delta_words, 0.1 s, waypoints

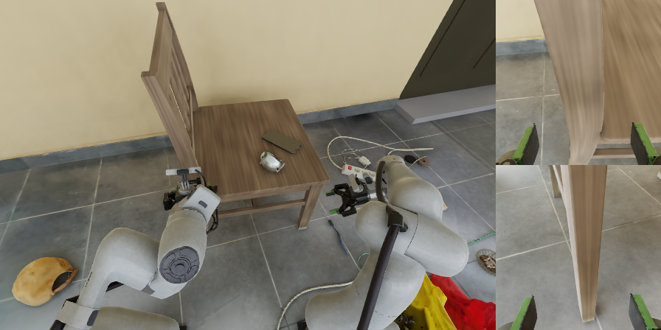R 376 908 587, -88 48 2, 3 1 100, 87. L -156 604 445, -14 48 87, 99 -2 17, 88. Camera 1146, 2 75 66, 100 -2 0

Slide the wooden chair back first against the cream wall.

R left 45 down 27 away 3 cw 1 open 1 L left 7 down 26 away 45 tipnear 1 tipleft 1 close 1
